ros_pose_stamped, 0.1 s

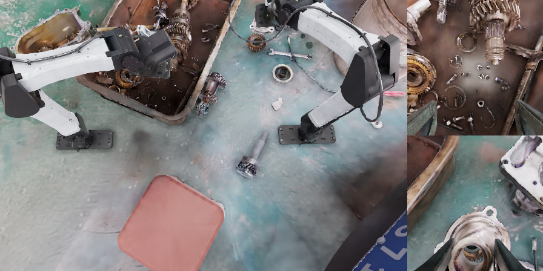R 378 -248 175, 64 5 -77, 10 -100 2, 35. L 193 123 172, 46 -5 -89, -13 -99 -2, 74. Camera -240 -30 894, 27 0 -96, -2 -100 -1
right_pose: {position: {x: 0.3780, y: -0.2478, z: 0.1751}, orientation: {x: -0.939, y: -0.049, z: -0.341, w: 0.008}}
right_gripper: {position: 0.0351}
left_pose: {position: {x: 0.1933, y: 0.1231, z: 0.1723}, orientation: {x: 0.970, y: -0.065, z: 0.236, w: 0.008}}
left_gripper: {position: 0.0736}

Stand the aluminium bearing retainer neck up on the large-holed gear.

right_pose: {position: {x: 0.3720, y: -0.2455, z: 0.1685}, orientation: {x: -0.930, y: -0.049, z: -0.363, w: 0.018}}
right_gripper: {position: 0.0240}
left_pose: {position: {x: 0.1934, y: 0.1228, z: 0.1725}, orientation: {x: 0.970, y: -0.065, z: 0.236, w: 0.009}}
left_gripper: {position: 0.0739}
